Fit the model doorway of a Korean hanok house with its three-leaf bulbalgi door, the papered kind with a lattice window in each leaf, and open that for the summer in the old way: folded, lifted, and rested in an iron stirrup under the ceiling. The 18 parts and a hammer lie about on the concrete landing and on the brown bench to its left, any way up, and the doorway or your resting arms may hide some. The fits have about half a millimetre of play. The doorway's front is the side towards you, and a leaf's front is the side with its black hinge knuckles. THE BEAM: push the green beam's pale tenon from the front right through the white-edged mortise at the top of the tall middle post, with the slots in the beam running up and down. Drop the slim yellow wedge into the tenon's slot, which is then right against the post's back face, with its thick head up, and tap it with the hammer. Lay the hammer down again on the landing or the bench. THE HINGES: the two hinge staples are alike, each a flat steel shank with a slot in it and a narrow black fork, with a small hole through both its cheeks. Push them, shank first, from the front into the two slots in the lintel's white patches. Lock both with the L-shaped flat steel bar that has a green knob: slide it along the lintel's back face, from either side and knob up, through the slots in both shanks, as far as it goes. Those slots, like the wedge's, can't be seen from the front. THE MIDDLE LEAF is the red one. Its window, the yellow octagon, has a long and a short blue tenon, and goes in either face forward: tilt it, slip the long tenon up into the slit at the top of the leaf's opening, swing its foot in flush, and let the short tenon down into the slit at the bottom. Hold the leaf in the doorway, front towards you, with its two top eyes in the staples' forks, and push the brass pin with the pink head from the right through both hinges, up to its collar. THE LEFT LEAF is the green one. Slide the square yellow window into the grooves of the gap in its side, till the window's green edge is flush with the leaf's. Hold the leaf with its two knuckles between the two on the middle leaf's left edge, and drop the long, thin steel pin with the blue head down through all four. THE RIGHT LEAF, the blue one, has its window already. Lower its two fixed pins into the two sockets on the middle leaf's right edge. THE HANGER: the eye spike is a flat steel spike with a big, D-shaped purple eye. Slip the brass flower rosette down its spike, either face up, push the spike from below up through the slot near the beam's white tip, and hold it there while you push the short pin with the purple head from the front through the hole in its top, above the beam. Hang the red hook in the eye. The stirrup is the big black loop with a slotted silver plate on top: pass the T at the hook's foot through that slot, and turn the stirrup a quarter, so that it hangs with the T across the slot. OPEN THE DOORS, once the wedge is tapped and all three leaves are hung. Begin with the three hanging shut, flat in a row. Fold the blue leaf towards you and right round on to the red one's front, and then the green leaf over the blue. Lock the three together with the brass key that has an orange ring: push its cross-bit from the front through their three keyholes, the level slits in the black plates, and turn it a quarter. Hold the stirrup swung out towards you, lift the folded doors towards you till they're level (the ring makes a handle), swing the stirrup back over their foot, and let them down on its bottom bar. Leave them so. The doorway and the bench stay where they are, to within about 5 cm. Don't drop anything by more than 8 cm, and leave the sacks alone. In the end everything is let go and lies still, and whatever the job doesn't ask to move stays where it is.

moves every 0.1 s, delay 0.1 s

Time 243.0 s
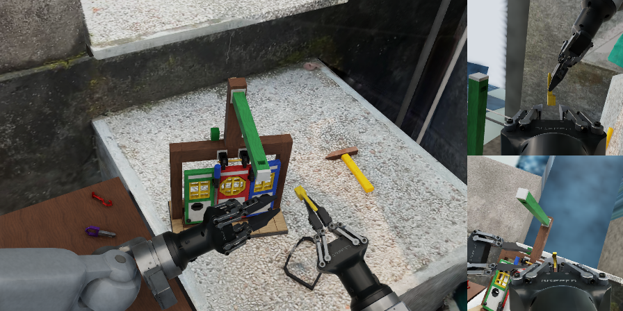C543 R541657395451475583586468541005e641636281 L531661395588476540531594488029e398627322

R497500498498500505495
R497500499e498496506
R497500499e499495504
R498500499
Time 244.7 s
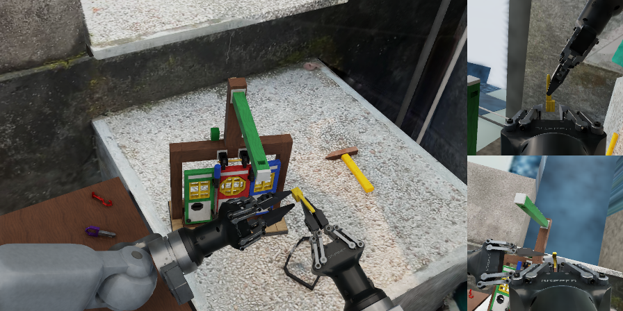C543 R540657394453474584587474541005e640635283 L538659397588474540532594488029e404628326

L509498507
L505499505
L502499504
L500500502
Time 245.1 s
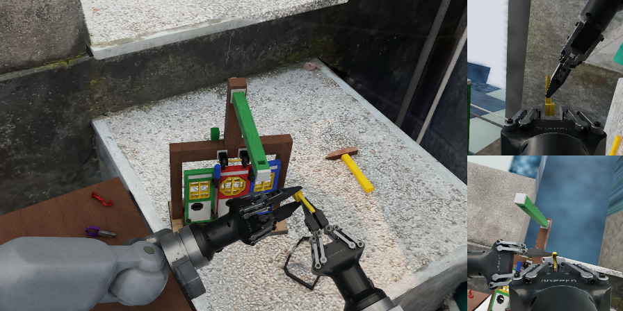C543 R540657394453474584587474541005e640635283 L541658399588475539532594488029e408627328

L499500502500500501471
L499500501500500501471
L499500501500500500482
L498500501500500500486
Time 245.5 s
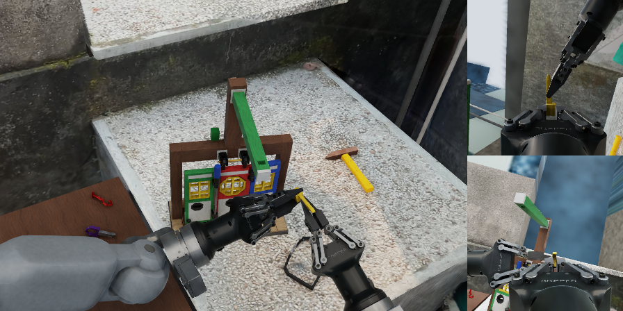C543 R540657394453474584588475541005e640635283 L542658399588475539532594488015e408626328

L498500501500500500486
L499500501500500500486
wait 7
R500500500500500500515
R500500500500500500515
R500500500500500500513
R500500500500500500505
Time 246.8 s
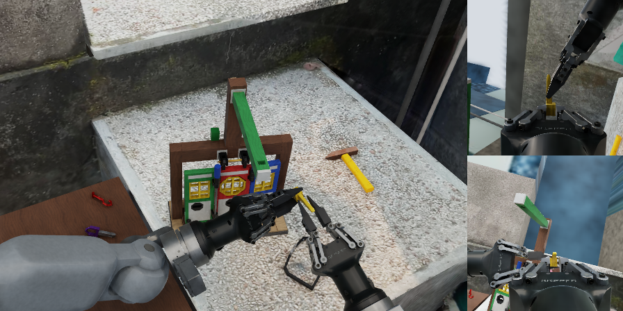C543 R540657394453474584588475541017e640635283 L541658399588475539532594488015e408626328

hold
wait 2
R502501497
R504502494
R509505487
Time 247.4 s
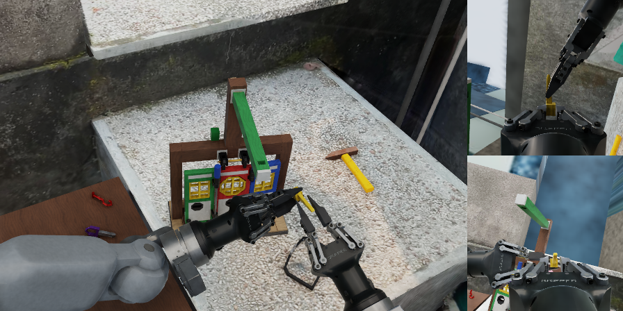C543 R540656394452473584587474541019e640635282 L541658399588475539532594488015e408626328

R513509482
R514510481
R513509482
R507505490
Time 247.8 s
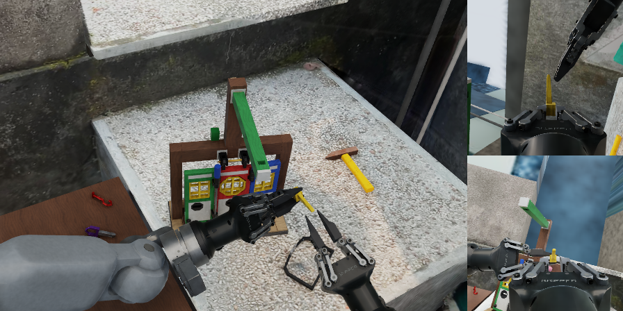C543 R544659387452473584587474541019e642636275 L541658399588475539532594488015e408626328

R503503497
hold
R501502500
R502502500
R502502500
R502502500
R502502500
R502502500
R501501501
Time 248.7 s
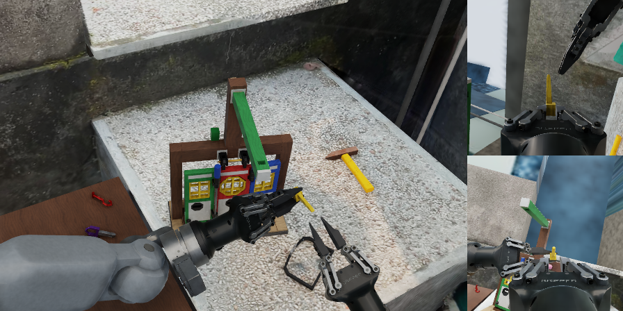C543 R545659385453473584587474541019e643636272 L541658399588475539532594488015e408626328

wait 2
L493496498505500499490
L486492497510501497490
L470484495520502493490
L457475492529503489490
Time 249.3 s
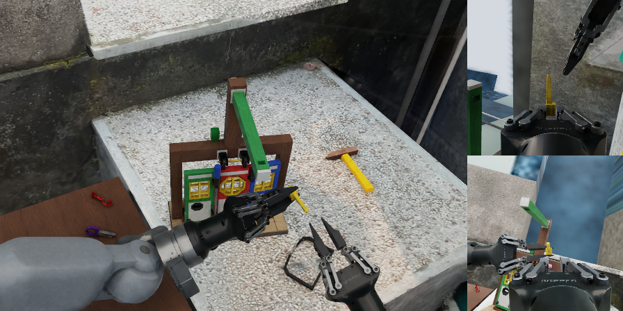C543 R545660385453474584587475541019e643636272 L537654397588466534536593499015e407628328

L449475495532502490490
L450475496534502492490e503516502
L452474498533500496490
L457475498531499500490
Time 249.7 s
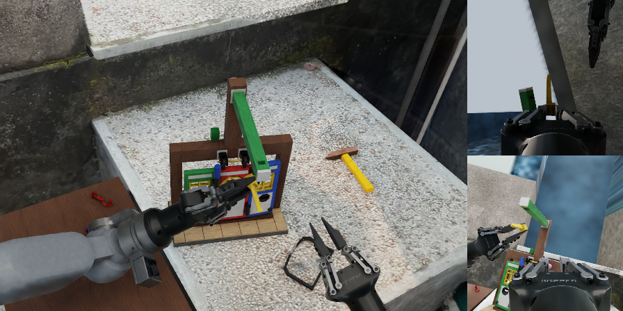C543 R545660385453474584587475541019e643636272 L518643392582443507551578538015e405635327

L454471495530497505490
L448467495530493508490
L442462494529491509490
L445463492526491510490
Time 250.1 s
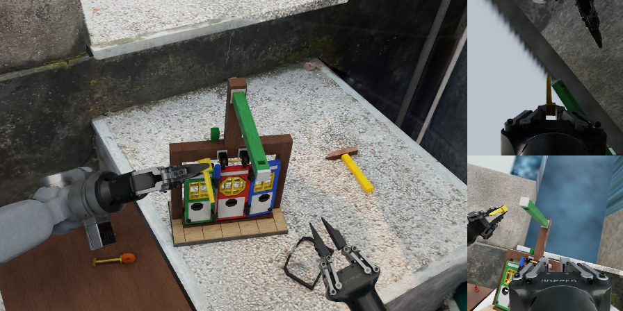C543 R545660385453474584587475541019e643636272 L498633389587452487543557570015e397635322

L452464495522491508490
L461469498518492506490
L476473508516492506490
L484473518515491505490
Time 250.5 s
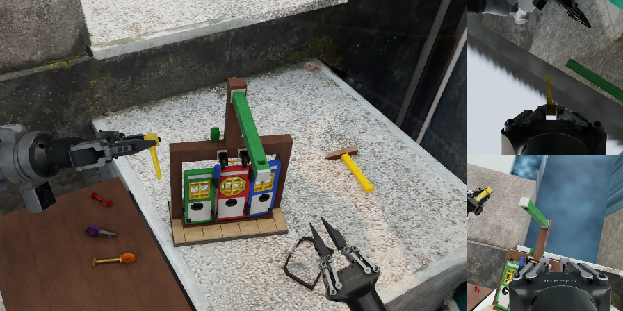C543 R545660385453474584587475541019e643636272 L480620388593466485527536589015e386630313

L501477528513492506490
L515484536512493508490
L530488544512493509490
L535490552511492510490
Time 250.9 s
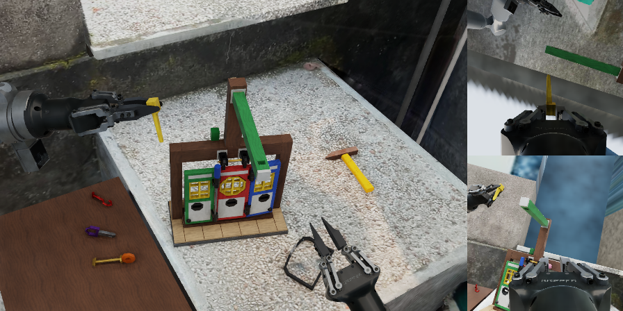C543 R545660385453474584587475541019e643636272 L483613400597478490515520597015e392625317

L538492555509491510490
L536490555507490509490
L532491551506488508490
L530492547505486508490
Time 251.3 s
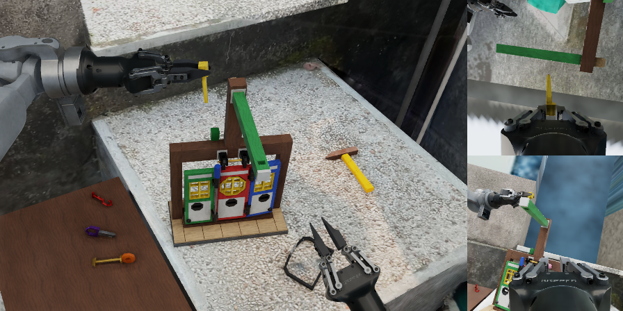C543 R545660385453474584587475541019e643636272 L501610420600491500501509600015e411620328

L524494538505487507490
L523495530506489507490
L513501523504493505490
L506504516501497502490e519509509
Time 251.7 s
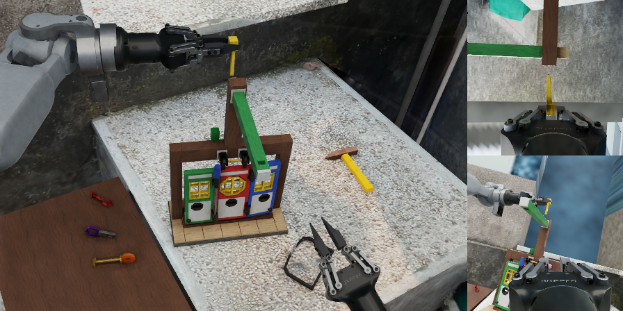C543 R545660385453474584587475541019e643636272 L511608435599500517483501599015e420616331

L498506513e516512508
L497501509
L499499504
L500499502
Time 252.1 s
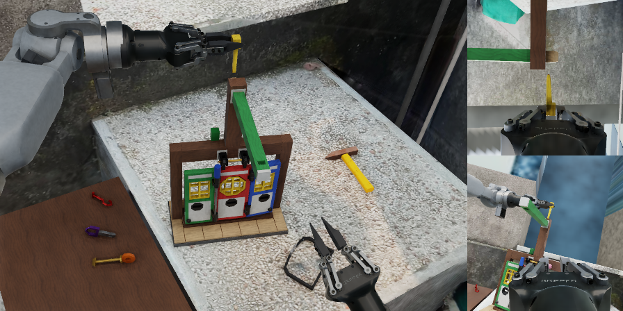C543 R545660385453474584587475541019e643636272 L511610439598502519481500598015e425618333

hold
hold
L502499499
L502499499
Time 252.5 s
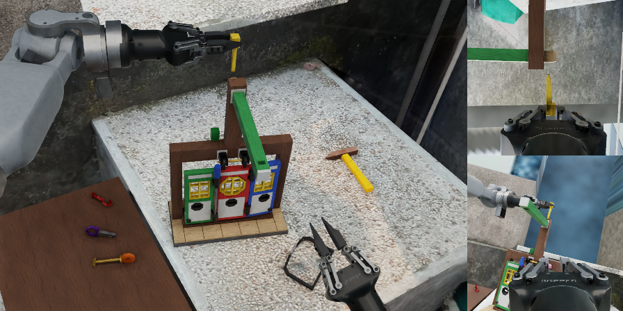C543 R545660385453474584587475541019e643636272 L511610440598502520480500598015e426618333

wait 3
L502502500
L502504500501501500490
L502505499
L501504500
L499504500
L500505500
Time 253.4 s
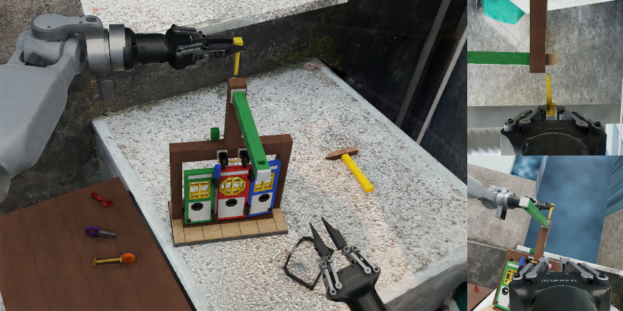C543 R545660385453474584587475541019e643636272 L512611439598501518482499598015e426619334

L500506500
L500505500
L499505500
L498505500
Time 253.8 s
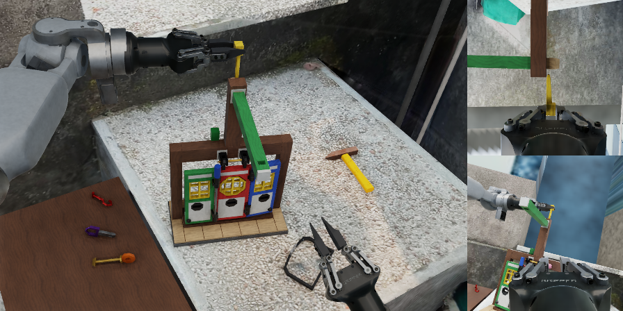C543 R545660385453474584587475541019e643636272 L513613439598501518482499598015e425620333

L498506500
L499506500e500505501
L499506501e501506501
L499505501
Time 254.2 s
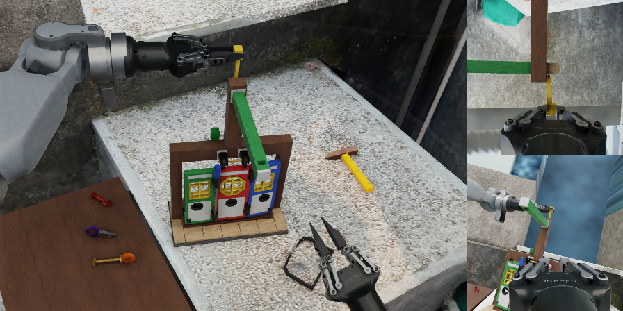C543 R545660385453474584587475541019e643636272 L513615439598501518482499598015e424621333

L499506500
L499506500
L499508500
L500507500
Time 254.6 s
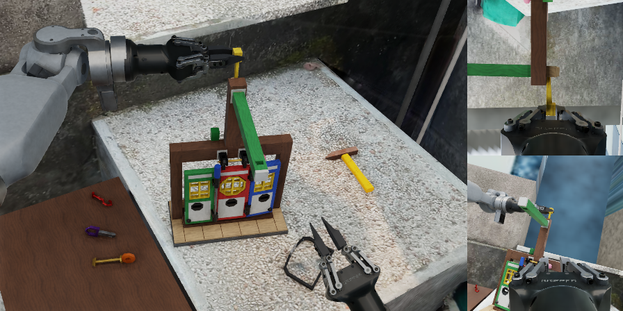C543 R545660385453474584587475541019e643636272 L512616439598501518482499598015e423622333

L500507500
L500507500
L500506500
L500504500
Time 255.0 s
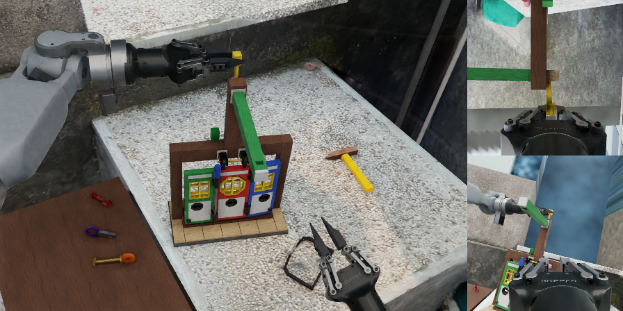C543 R545660385453474584587475541019e643636272 L512618439598501519481499598015e423623333

L500503500
L500503500
L500502500
hold
hold
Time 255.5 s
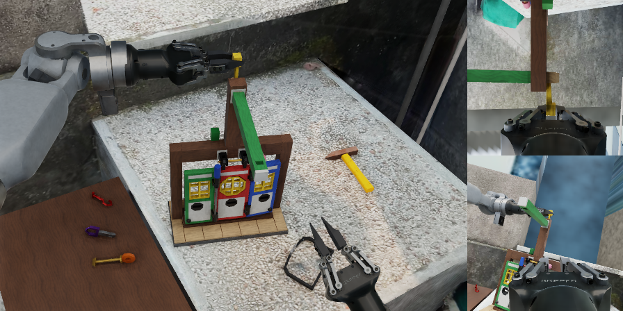C543 R545660385453474584587475541019e643636272 L512619439598501519481499598015e423623333

hold
L499500500500501500516
L499500500500501500516
L500500501500500500513
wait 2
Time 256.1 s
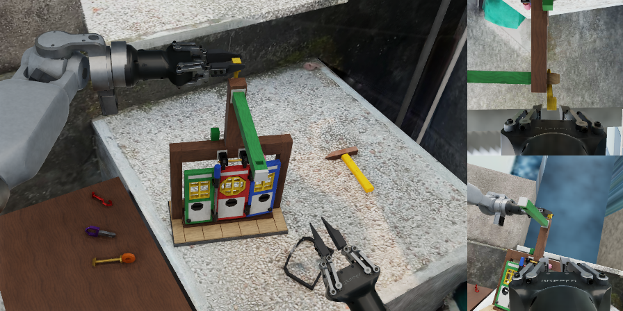C543 R545660385453474584587475541019e643636272 L512619438598501518482499598029e424623334

hold
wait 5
R502503505502500495520 L493500499
R505506511504499490520 L487500498
R512513526510498479515 L477499495
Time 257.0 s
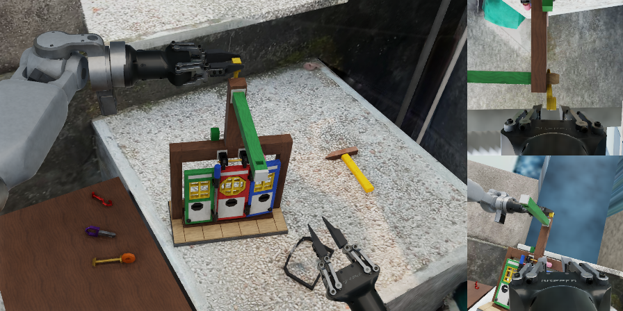C543 R546661386451475583586470542030e643636272 L511619438598501518482499598029e423623333

R518518537514497471505 L472499493
R525521546516497467500 L470502490500498502500
R525521548517497465500 L472506488500496504500
R526521550517498465500 L471510479499494508500
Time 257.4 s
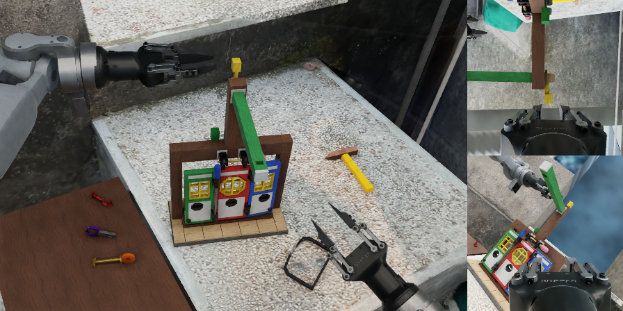C543 R552668399436485575561430537039e642635277 L498620437598503521479499598029e412621328

R524521549517497465500 L471516474498492512500
R524521548517497465500 L466518468497491514500
R525520548517497465500 L465521464496490516500
R524520548516497465500 L461522464496489516500
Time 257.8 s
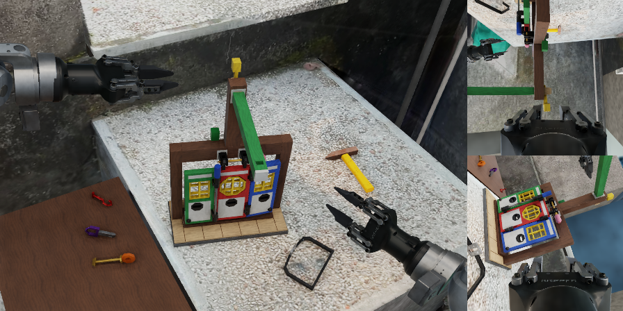C543 R561678417428505570513403520039e638632288 L481627430591522536464496593029e390613312

R524520549517497465500 L461520464497489516500
R523520548517497465500 L461522464497489516500e473485449
R523522547516497465500 L461521465497489516500e477488451
R522521546516496466500 L460522466497488517500
